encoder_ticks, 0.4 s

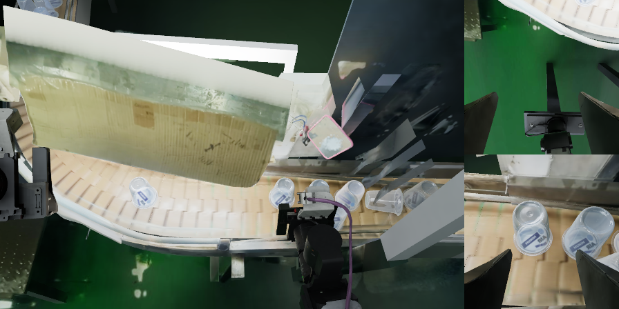R joints 4 69 10 43 6 0, 328 -218 96, 96 -3 -26, -3 -100 2, 68. L joints 12 86 110 -87 4 11, 274 273 311, 46 2 -89, 0 -100 -2, 87. Camera 45 -46 811, 52 -4 -86, -7 -100 0
2093,2828,2163,2540,2115,2052,68,2180,3021,3298,1056,2097,2168,87

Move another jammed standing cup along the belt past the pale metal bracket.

2035,3030,2282,2685,1957,2020,67,2180,3021,3298,1056,2097,2168,87
